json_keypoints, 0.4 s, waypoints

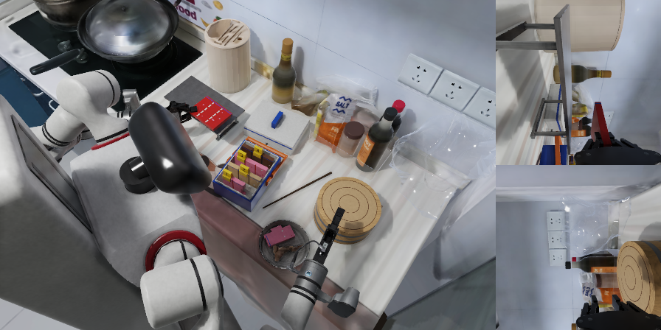R 382 -187 161, 86 52 0, 0 -1 -100, 28. L 232 315 135, 94 -35 0, 0 1 100, 12. Camera 9 -397 978, 27 46 -84, 86 -50 0
{"right": {"points": [279.2, -249.5, 160.4, 381.7, -187.1, 184.3, 381.9, -187.4, 136.7]}, "left": {"points": [119.4, 357.5, 134.1, 231.6, 315.0, 150.5, 231.6, 314.8, 118.5]}}

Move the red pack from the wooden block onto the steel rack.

{"right": {"points": [279.3, -249.5, 160.5, 381.7, -187.1, 184.5, 382.0, -187.4, 136.6]}, "left": {"points": [91.7, 404.3, 104.3, 204.9, 364.7, 115.0, 205.0, 364.7, 95.0]}}
